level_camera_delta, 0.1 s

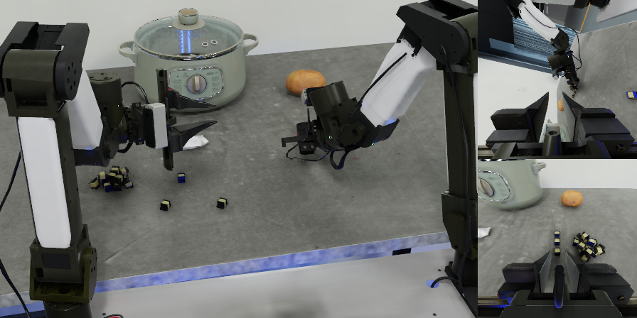R 147 721 1213, -18 56 81, 98 1 21, 26. L -50 579 1058, 93 6 37, 4 96 -26, 25. Camera 748, 0 53 85, 100 0 0

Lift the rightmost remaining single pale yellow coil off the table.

R501480490496496495501 L497496499479500497501
